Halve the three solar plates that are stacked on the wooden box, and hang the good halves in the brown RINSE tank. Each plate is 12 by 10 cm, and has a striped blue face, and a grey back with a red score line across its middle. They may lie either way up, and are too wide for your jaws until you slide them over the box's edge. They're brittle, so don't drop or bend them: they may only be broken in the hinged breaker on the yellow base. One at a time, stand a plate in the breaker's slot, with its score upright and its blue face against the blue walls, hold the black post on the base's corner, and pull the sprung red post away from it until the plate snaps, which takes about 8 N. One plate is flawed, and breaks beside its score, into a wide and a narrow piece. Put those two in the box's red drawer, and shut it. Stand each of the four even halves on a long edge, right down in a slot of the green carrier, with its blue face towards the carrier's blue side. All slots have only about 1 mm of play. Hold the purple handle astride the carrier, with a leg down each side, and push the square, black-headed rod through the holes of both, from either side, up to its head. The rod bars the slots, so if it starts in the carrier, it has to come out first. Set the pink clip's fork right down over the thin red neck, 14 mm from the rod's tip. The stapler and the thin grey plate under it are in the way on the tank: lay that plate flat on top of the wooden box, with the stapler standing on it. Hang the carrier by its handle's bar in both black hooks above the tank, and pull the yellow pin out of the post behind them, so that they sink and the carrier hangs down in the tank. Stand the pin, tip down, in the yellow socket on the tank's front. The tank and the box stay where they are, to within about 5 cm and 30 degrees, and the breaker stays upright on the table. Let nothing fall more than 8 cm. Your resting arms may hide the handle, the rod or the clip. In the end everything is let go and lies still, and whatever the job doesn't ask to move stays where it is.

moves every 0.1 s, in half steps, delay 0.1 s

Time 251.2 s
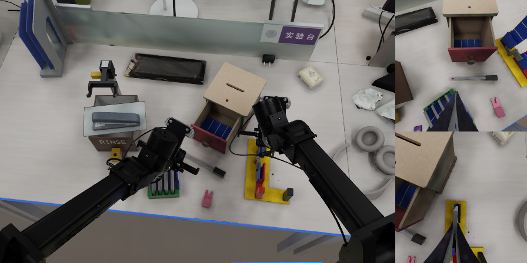C564 R546704350504588547599502487005 L486709339531577555587500451000

R476436498504512514495
R462442502506520522495
R451448503508524527495
R441460511508526532495
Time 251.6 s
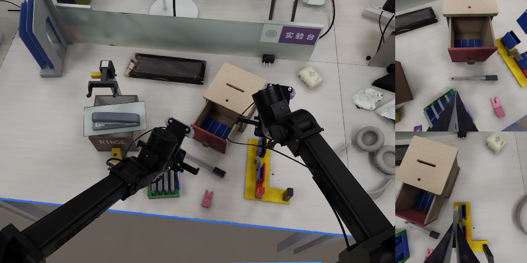C564 R542691352501586551597511479005 L486709339531577555587500451000

R437470520508526532495
R435486528506524531495
R439494528507520529495
R449498527506516526495
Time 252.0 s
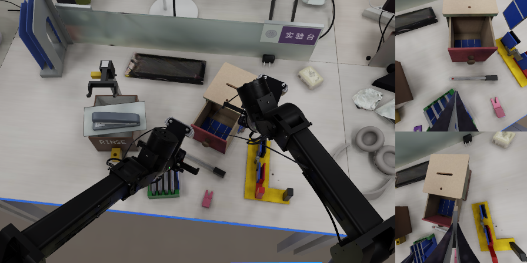C564 R531687356494583555589529466005 L486709339531577555587500451000

R459496525505512521495
R464496524505510516495
R470498518504508514495
R474498515503506511495
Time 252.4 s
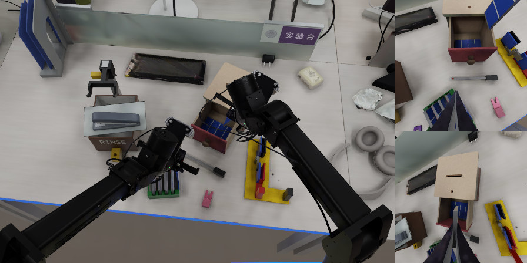C564 R525687360490581558583539461005 L486709339531577555587500451000

R477496513503506511495
R480498512502504508495
R480498512502504508495
R480498512502504508495
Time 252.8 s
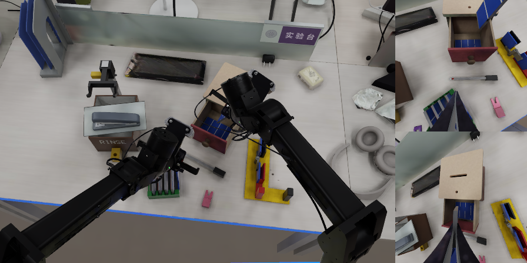C564 R521687362488580559580543458005 L486709339531577555587500451000

R481496510502504508495
R487494507503502506495
R491494504
R492496502
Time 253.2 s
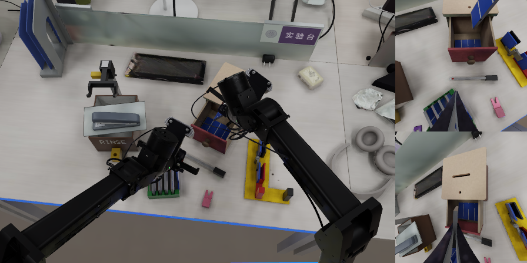C564 R520688363487579560578545457005 L486709339531577555587500451000

R496498500
R496498500
R496498500
R496494500
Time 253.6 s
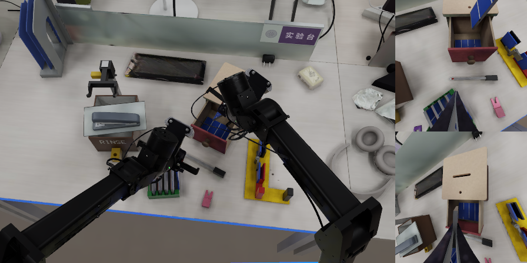C564 R519688363487579560578546457005 L486709339531577555587500451000

R496496500
R496496500
R496494500
R496494500
R496494500
R496494500
R489522503503500506495
R483550507506500510495
R479566509507500513495
R478560511510500515495
R480548512512500516495
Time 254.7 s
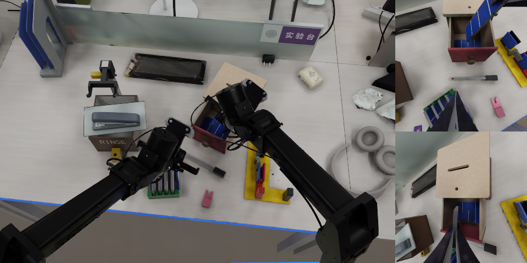C564 R517699363484577561576550457006 L486709339531577555587500451000

R482542513512500516495
R484538512511500517495
R485538510511500517495
R485538510511500517495
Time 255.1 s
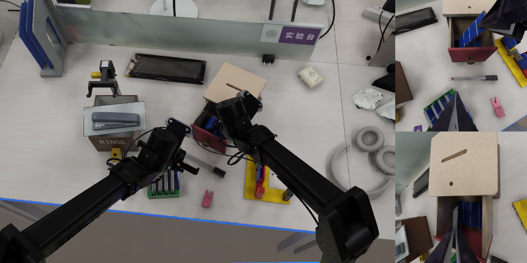C564 R515709364477572565571558460006 L486709339531577555587500451000

R487538511512500516495
R491524509508500511495
R494508506503500506495
R496502503501500503514
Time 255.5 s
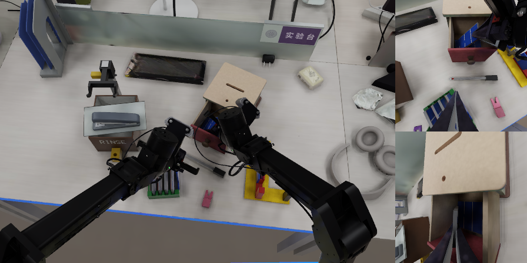C564 R513714365472566569566566464006 L486709339531577555587500451000

R498506499499500502508
R500506500500500500505
R502510496
R502510496
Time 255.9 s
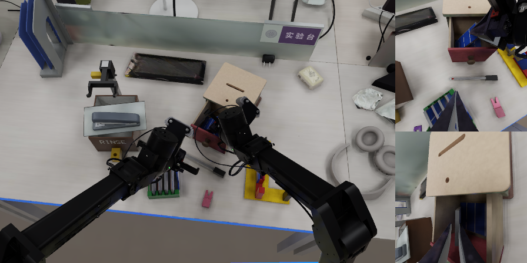C564 R513714366471565570565567464013 L486709339531577555587500451000

R502510496
R510482482
R514452469
R522434469500498504500
R525432479503498511500
R535450494506492522506
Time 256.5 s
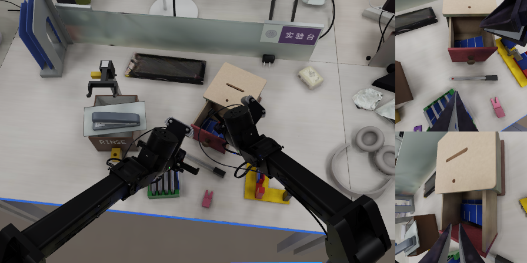C564 R515705361470565570564568465013 L486709339531577555587500451000

R549464511511490531506
R549462522517488536509
R542454523520486538506
R540448522522486539508
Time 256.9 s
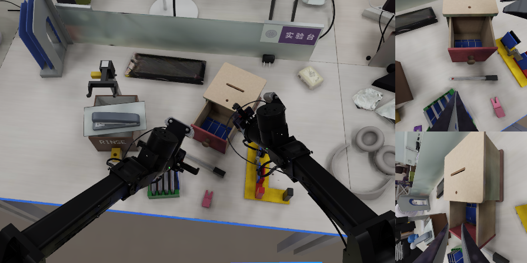C564 R526699363456554572551581471023 L486709339531577555587500451000

R540450522521486541506
R543450521521486541508
R543448521521484541505
R543452521519484540508
